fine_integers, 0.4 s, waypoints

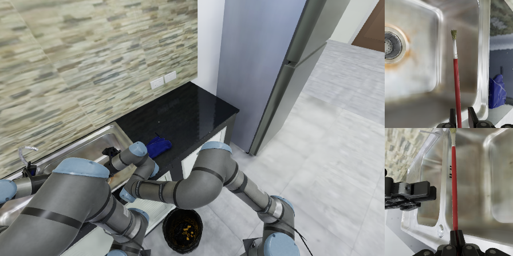R 364 501 90, -23 86 -45, 33 -36 -87, 5. L 385 582 114, 54 -55 -64, 45 -46 77, 18. Camera -53 5 872, 68 -3 -73, -8 -100 -3
36437,50139,8953,-19749,-4953,203,472,38511,58192,11438,21326,8640,4062,1828

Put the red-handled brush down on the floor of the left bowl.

36419,50119,8914,-19745,-4950,210,44,40733,55833,8484,21292,8691,3950,1779
